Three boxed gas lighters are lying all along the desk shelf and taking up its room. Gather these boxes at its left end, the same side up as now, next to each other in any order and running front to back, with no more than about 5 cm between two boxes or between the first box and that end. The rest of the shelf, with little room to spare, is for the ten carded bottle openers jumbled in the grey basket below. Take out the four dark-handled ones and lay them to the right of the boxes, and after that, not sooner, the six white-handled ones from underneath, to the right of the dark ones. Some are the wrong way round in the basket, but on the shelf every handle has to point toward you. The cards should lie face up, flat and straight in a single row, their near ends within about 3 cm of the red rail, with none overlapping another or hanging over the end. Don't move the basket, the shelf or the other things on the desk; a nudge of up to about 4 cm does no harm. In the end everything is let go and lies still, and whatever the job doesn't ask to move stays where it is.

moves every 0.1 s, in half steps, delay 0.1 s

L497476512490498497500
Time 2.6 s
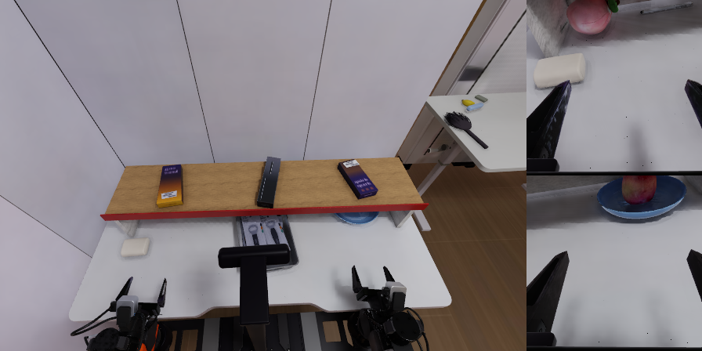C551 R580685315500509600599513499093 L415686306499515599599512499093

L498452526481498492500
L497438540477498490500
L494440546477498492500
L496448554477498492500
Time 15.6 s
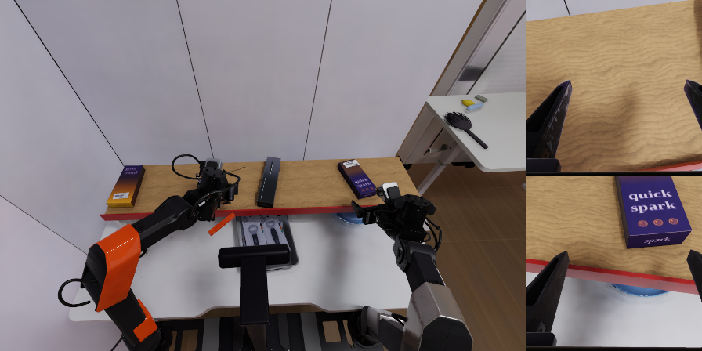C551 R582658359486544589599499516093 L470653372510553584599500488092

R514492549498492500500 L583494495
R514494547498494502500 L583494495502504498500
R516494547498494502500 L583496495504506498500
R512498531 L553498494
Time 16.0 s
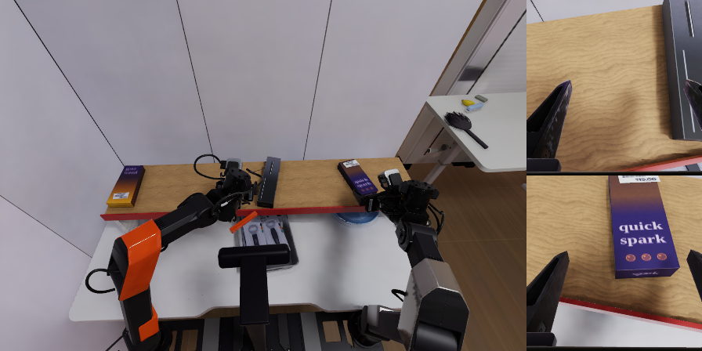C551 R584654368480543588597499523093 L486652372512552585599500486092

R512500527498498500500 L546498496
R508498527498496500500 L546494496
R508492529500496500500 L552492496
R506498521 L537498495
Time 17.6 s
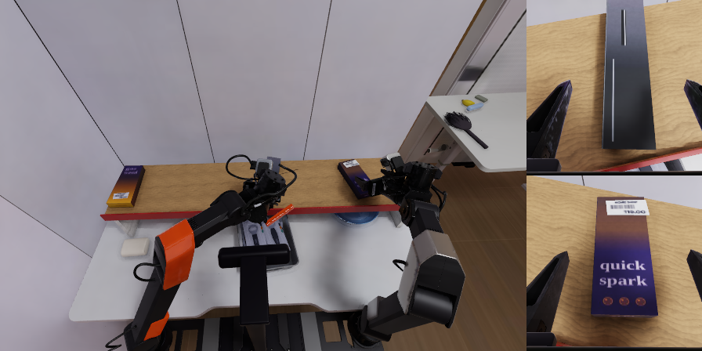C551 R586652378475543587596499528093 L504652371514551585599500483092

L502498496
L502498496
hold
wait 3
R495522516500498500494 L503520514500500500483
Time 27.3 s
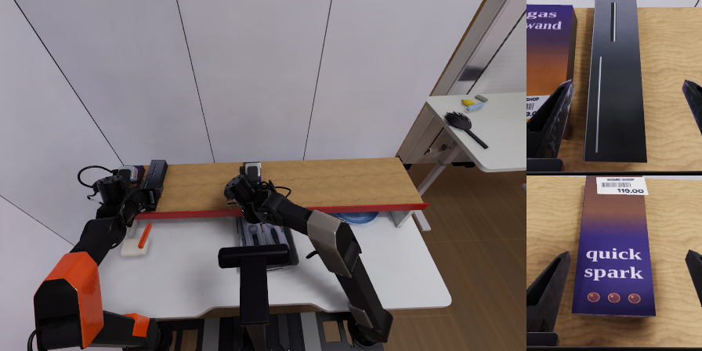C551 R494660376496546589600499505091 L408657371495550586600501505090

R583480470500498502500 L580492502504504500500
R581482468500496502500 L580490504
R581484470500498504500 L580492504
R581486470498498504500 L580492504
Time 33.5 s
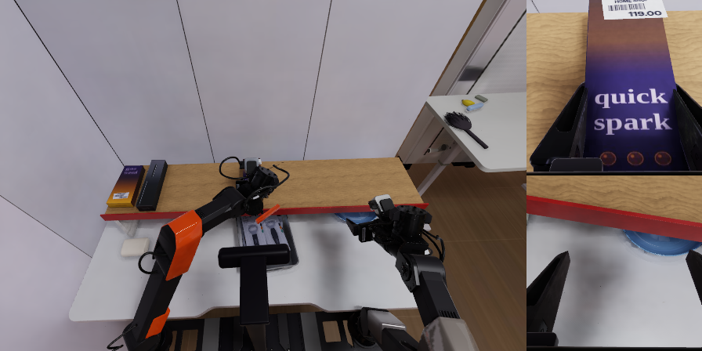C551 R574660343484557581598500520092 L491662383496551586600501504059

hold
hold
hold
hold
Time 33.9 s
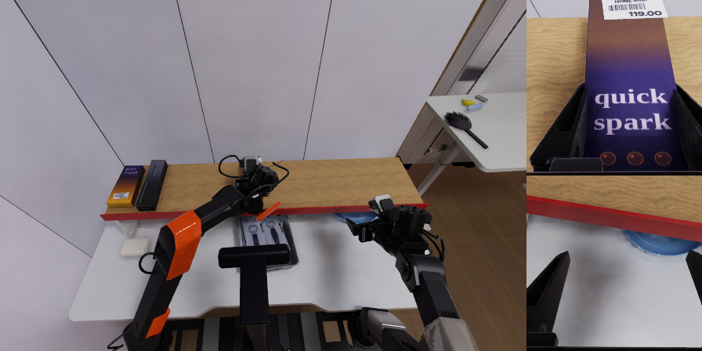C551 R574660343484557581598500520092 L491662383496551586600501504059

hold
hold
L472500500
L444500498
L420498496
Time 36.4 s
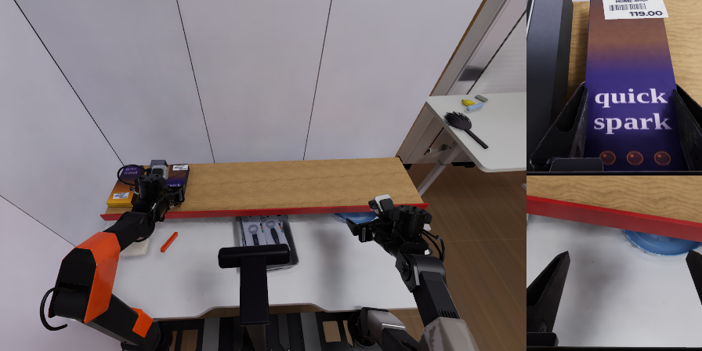C551 R574660343484557581598500520092 L423667380499551586600499501059

L500506500500502502515
L500504500500500502510
L500504498
L500504498
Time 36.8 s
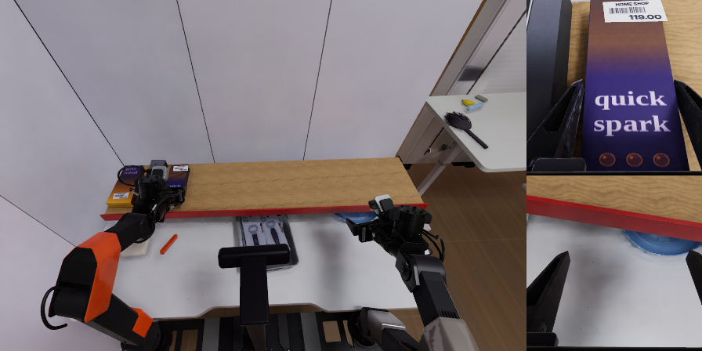C551 R574660343484557581598500520092 L423668380500550587600499501072

L500506498
L500504498
L500488494
L501474490
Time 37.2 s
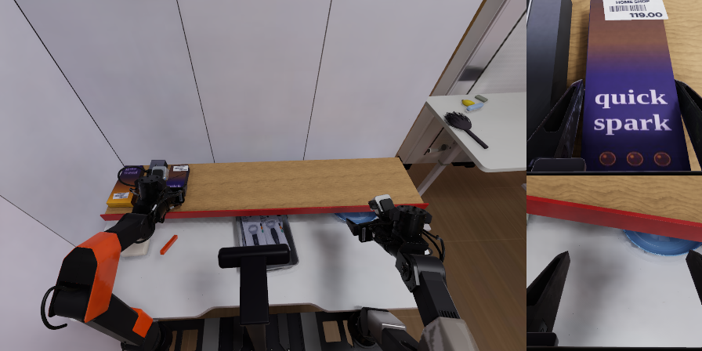C551 R574660343484557581598500520092 L423668380500551586600500501072

L499446482
L500426476
L501444484
L502472494
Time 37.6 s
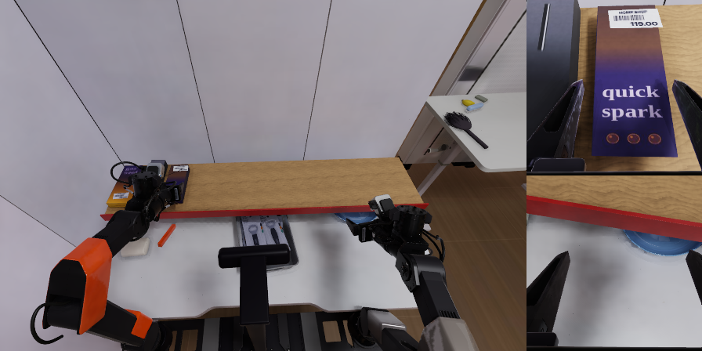C551 R574660343484557581598500520092 L422657376499550587600500501072

hold
L502504500
hold
hold
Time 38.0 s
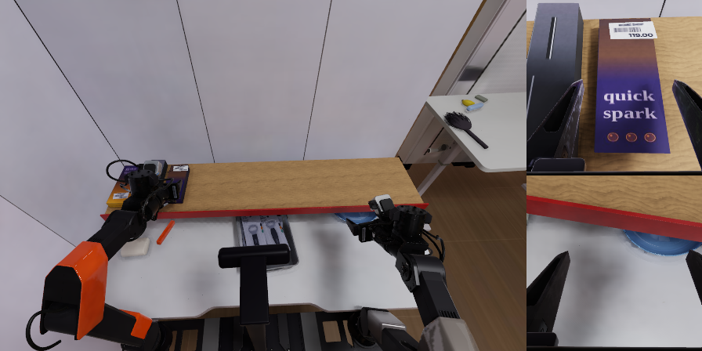C551 R574660343484557581598500520092 L422657376499550587600500501072

hold
L523500484498500500520
L545500467498500500520
L561498459500502498511
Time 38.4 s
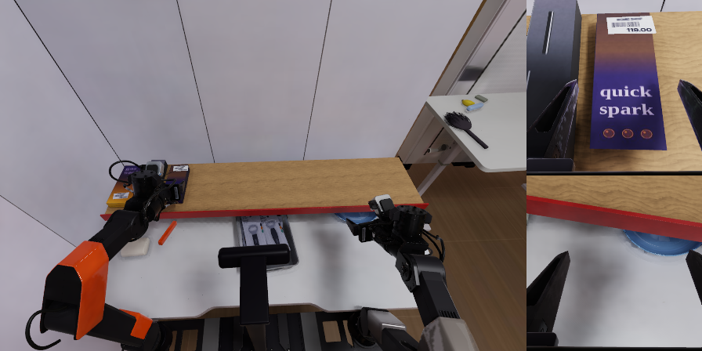C551 R574660343484557581598500520092 L426658374498551586600501502091

L562496455
L564498453498504500500
L564500453
L566498457
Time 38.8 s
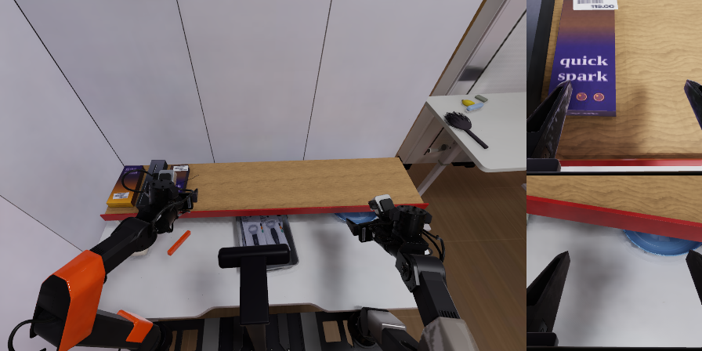C551 R574660343484557581598500520092 L437658365497552585600501503092

L566498457500502498500
L564500455
L566500457
L567502459498502500500
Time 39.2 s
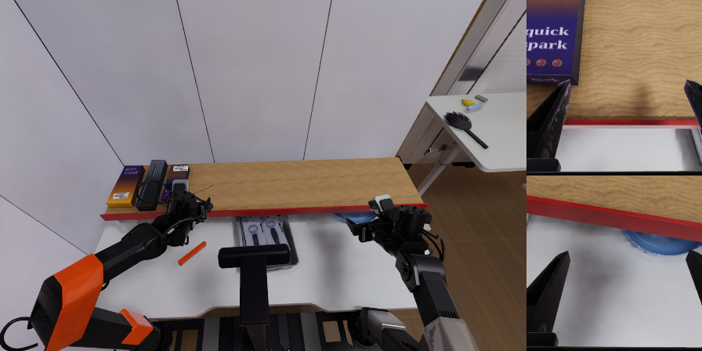C551 R574660343484557581598500520092 L447659358497552585600500504092

L567506459
L569512463
L569516465498502500500
L569524469498500500500
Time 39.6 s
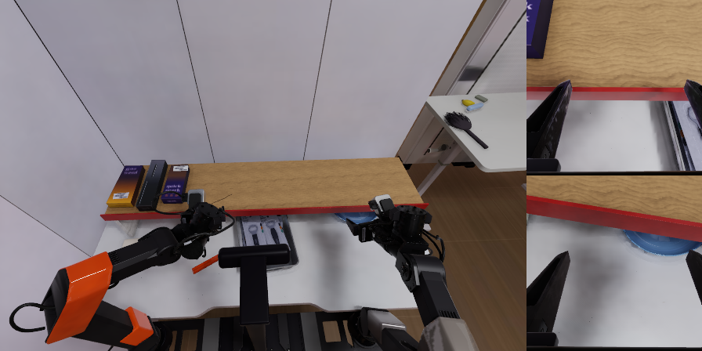C551 R574660343484557581598500520092 L459660350496553585600500505092

L568528473498500500500
L566534477496500502500
L566536481498498502500
L565538485498498502500
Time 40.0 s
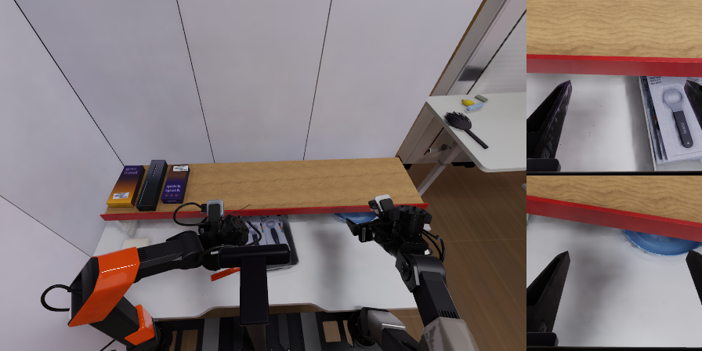C551 R574660343484557581598500520092 L471666345495554584600499507092

L565540487496498502500
L563540489496496500500
L563538489498496500500
L563538487496496502500
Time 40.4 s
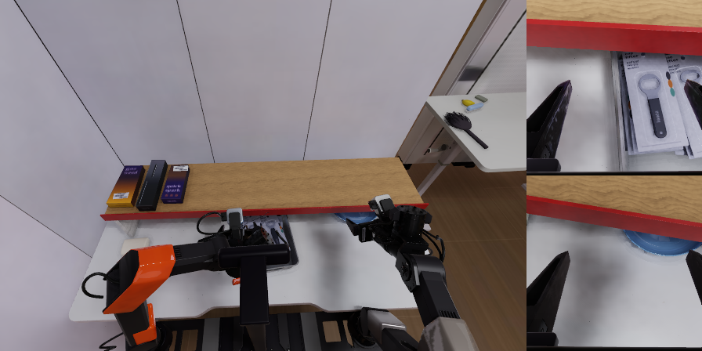C551 R574660343484557581598500520092 L484674343492556583599499511092

L565538487496494502500
L543522495
L539522495498498500500
L535518495
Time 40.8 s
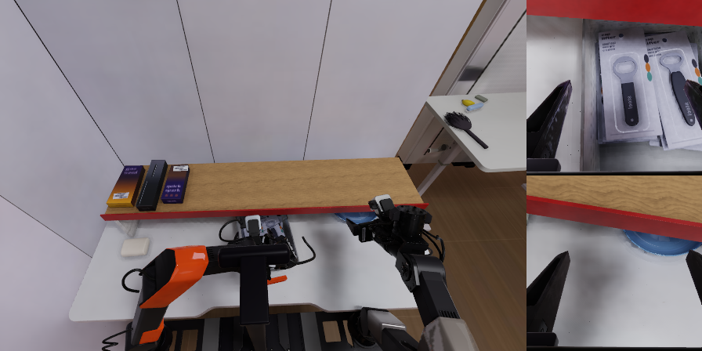C551 R574660343484557581598500520092 L492680341489557581599500514092

L541520493498498498500
L526516496
L522512498
L518510497498498498500
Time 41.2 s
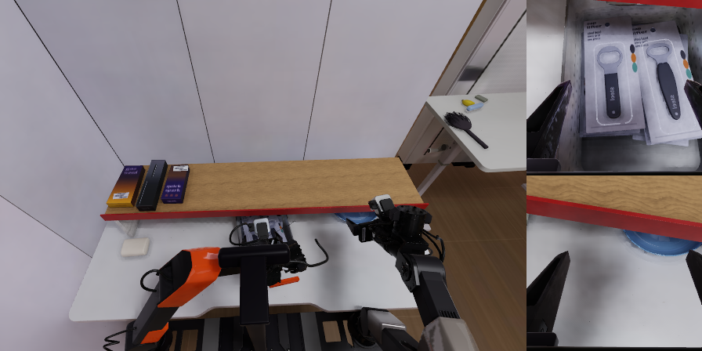C551 R574660343484557581598500520092 L498683340488558580599500515092

L518508495
L518510497498498500500
L516508497
L516508497
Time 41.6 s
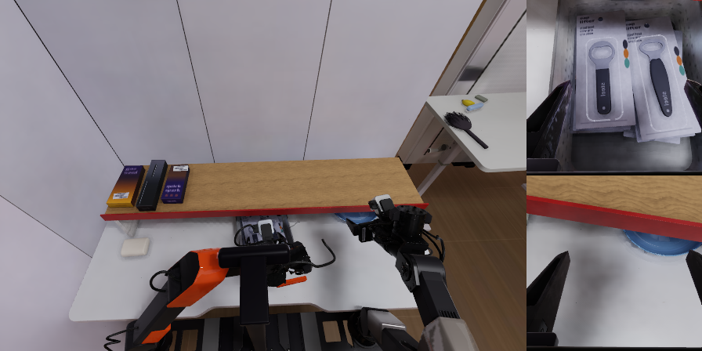C551 R574660343484557581598500520092 L501684340487559580599500517092

L514508497500498500500
L514506499
L510504499
L504502498
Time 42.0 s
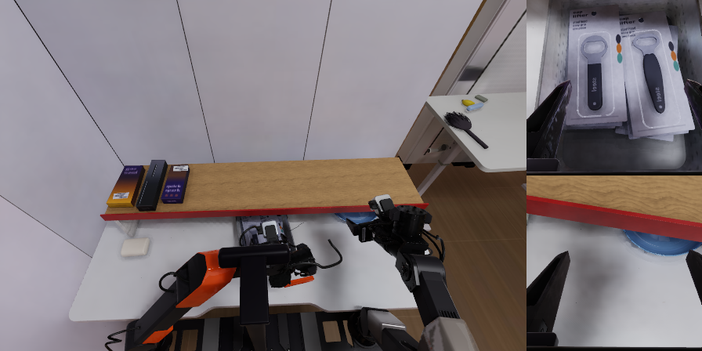C551 R574660343484557581598500520092 L504686339486559580598500517092

hold
hold
hold
L487510513494498494460
L470524524489496489460
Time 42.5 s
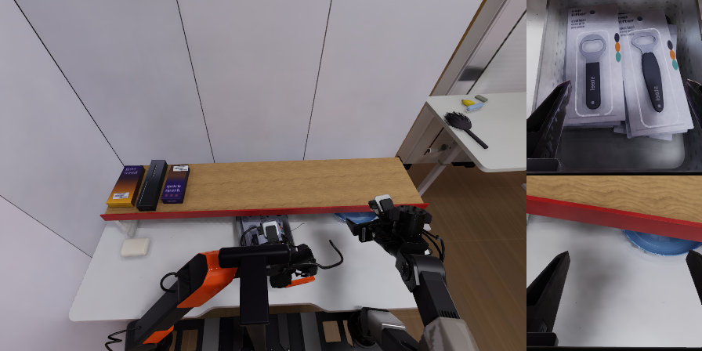C551 R574660343484557581598500520092 L504687339486560579599500517086

L453530532487494489460
L449528536487492491474
L451530532487492491487
L455530533489494491500
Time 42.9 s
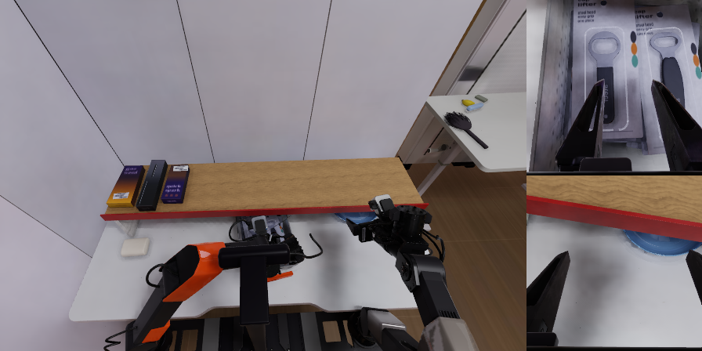C551 R574660343484557581598500520092 L497693344489567573598494520036

L470532522494496496500
L485534511
L496528504
L498524500
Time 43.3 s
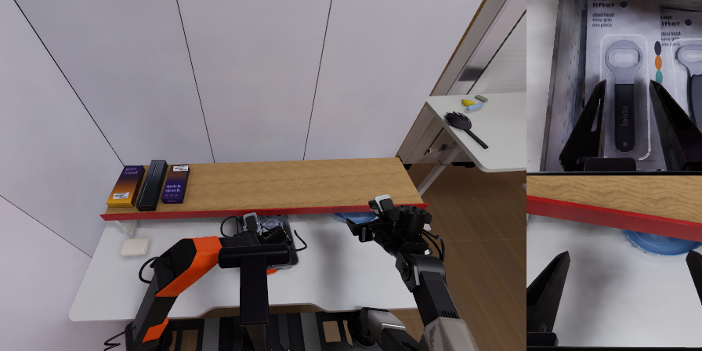C551 R574660343484557581598500520092 L493699348490570571597491523035

L498514500498500500465
L498506500498500500465
L498506500498500500480
L500506500498500500483
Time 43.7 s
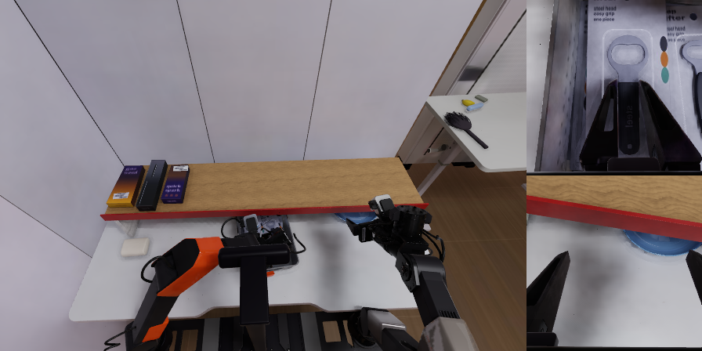C551 R574660343484557581598500520092 L493700348490570571597491523018

L500506498498502500483
L500506498498502502483
L498488498
L500472500
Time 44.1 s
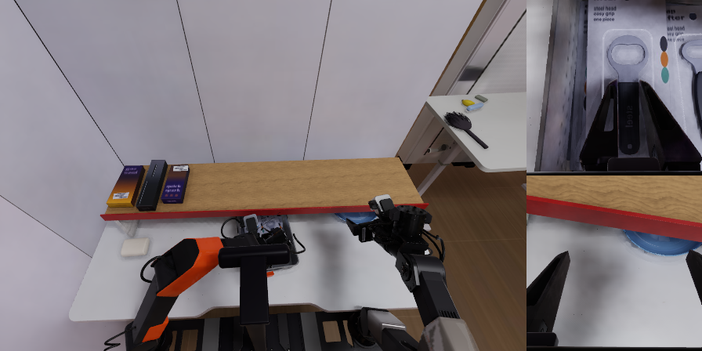C551 R574660343484557581598500520092 L493700348490570571597491523018

L500448502
L504430504
L504446504
L504470504504498494490
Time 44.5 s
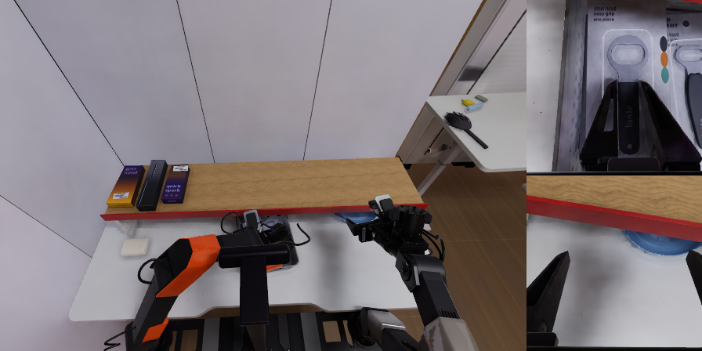C551 R574660343484557581598500520092 L492693347489572569597493522017

L500490502
L498494502
L500494502
L500494502
L500496502
L500496502
hold
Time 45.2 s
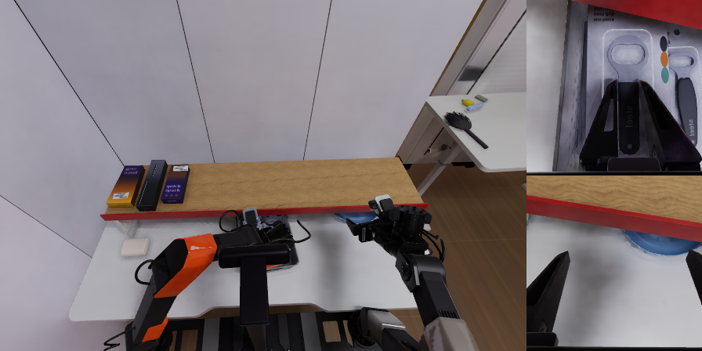C551 R574660343484557581598500520092 L493691348490571570597492523017

L483488481500504500490
L465478461500508502490
L452474448500510502490
L450478446500512500490
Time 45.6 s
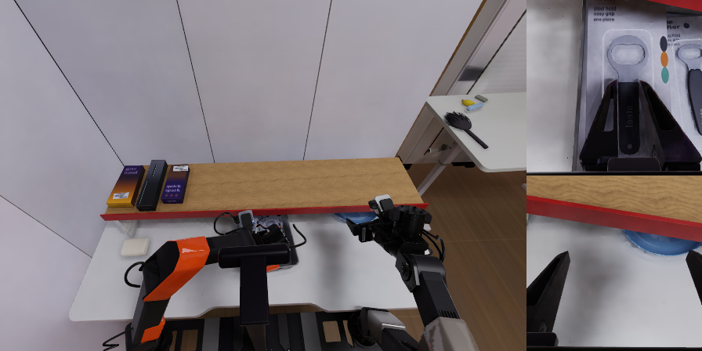C551 R574660343484557581598500520092 L487688342491571570598492520017

L448486444498512500490
L446490442498512502490
L448488446498510502490
L448486448498510500490
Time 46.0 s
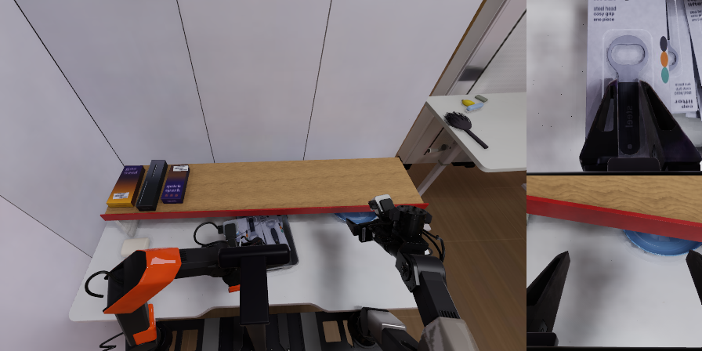C551 R574660343484557581598500520092 L478686333495572570599493514017

L446478452500510500490
L443470455500510502490
L446456468500508502490
L450448476502506500490
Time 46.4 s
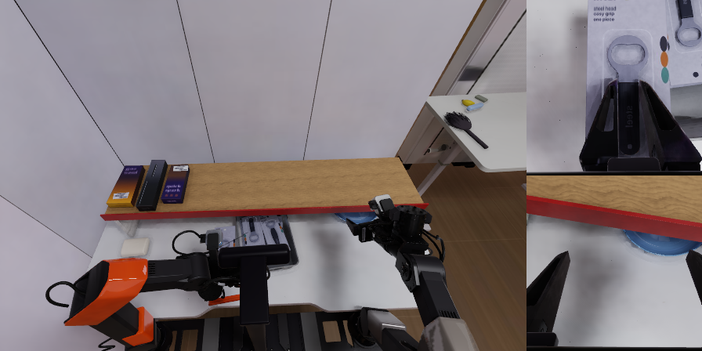C551 R574660343484557581598500520092 L467681323499572569600496507017

L455440486
L458436493504504498490
L461434505
L461434511504502500490
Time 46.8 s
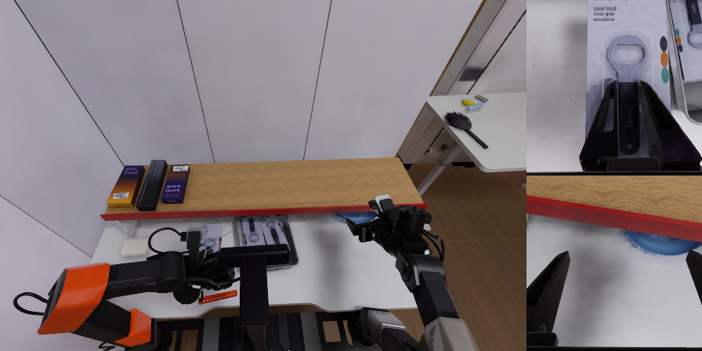C551 R574660343484557581598500520092 L459671321500571571600496504017

L464442529
L464450543
L469462560502496498490
L472470568504496498490
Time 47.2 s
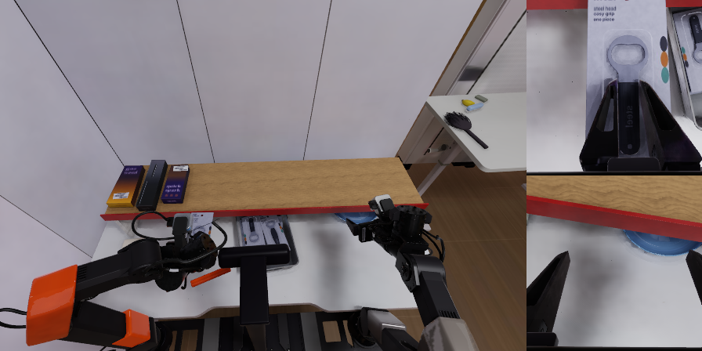C551 R574660343484557581598499520092 L452660329500570572600498502017

L476482572
L478488574
L480492577
L482498579500494500490
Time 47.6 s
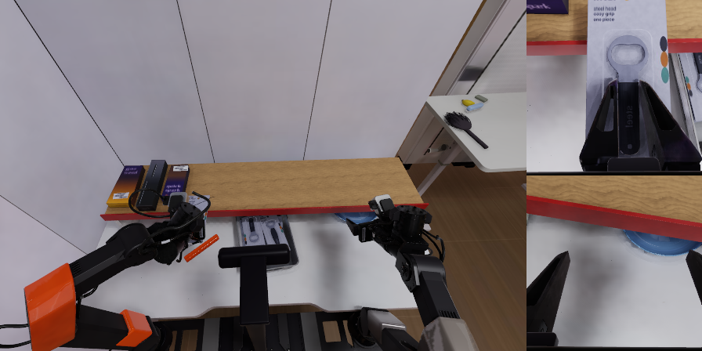C551 R574660343484557581598499520092 L449657342500569572600498502017

L482502579498496502490
L484504579
L484506579
L484508579
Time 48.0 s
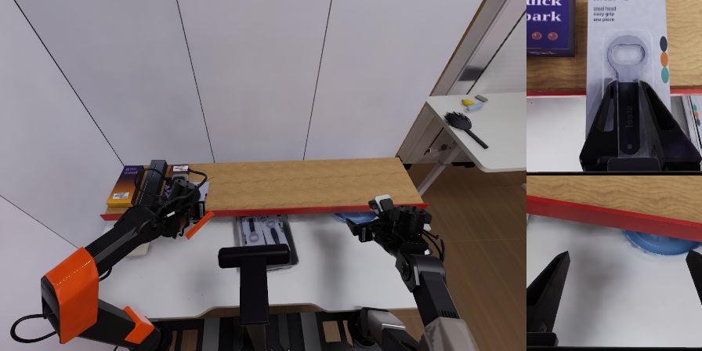C551 R574660343484557581598499520092 L446657355499570571600498502017

L484514577
L486518575500498502490
L487528565
L489536557
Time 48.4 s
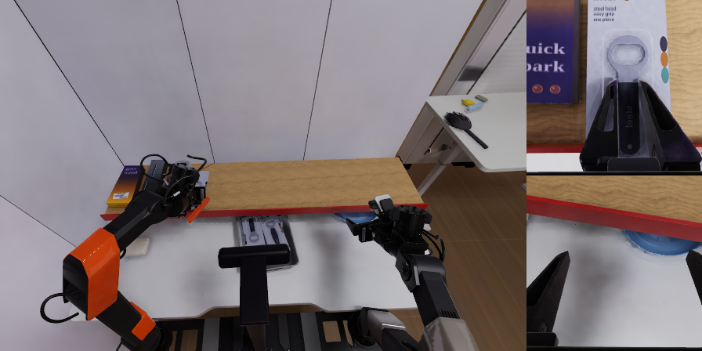C551 R574660343484557581598499520092 L444660369499570571600499503017

L493548532
L495558512
L498550500
L496534498
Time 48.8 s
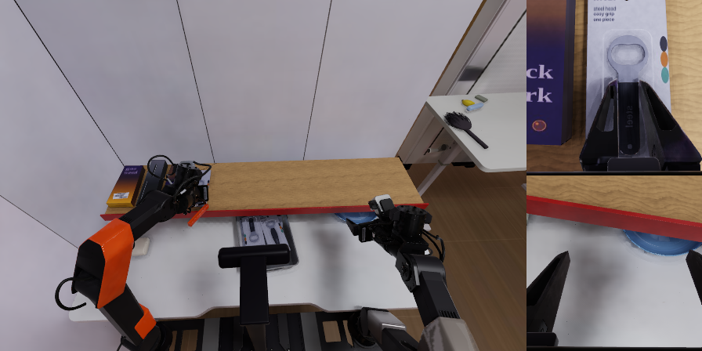C551 R574660343484557581598499520092 L443670374498570571600499504017

L498514500500500500515
L498506500500500502515
L498504500500500502512
hold
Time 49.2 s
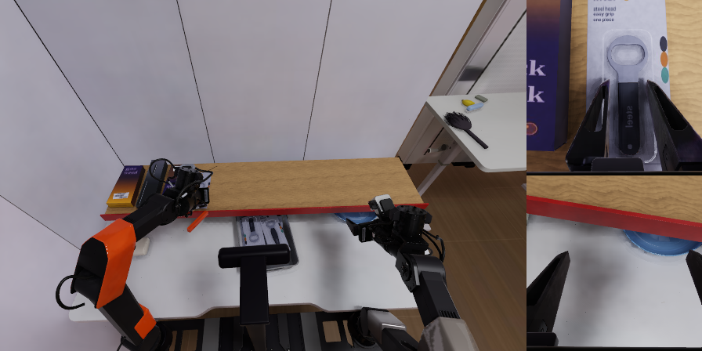C551 R574660343484557581598499520092 L444671375498569572600499504030

L498504498
L498504498
L500504498
L500490494
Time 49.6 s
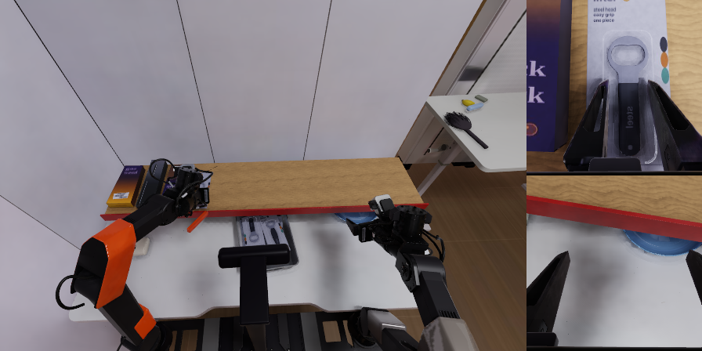C551 R574660343484557581598499520092 L444671375498569572600499504031

L499476488
L500450480
L502426478
L505440488506500496500
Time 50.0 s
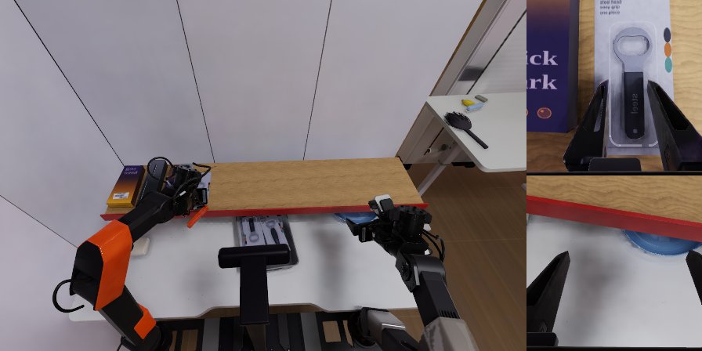C551 R574660343484557581598499520092 L443665371497571570600501503031

L504470498
L502494500
hold
hold
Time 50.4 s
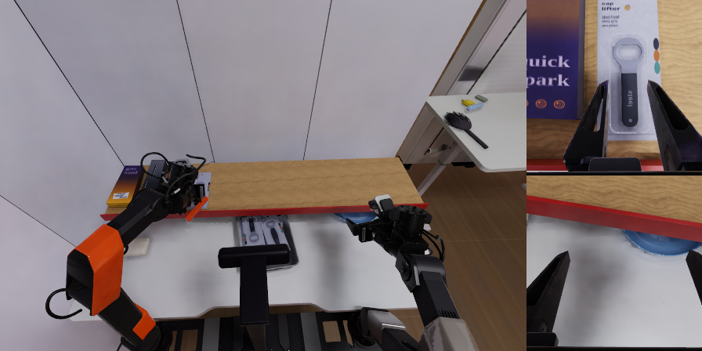C551 R574660343484557581598499520092 L443661371498570572600500504031

hold
L522494482502500500540
L539488463504500500540
L554488450506504500540
L554486446506504498528
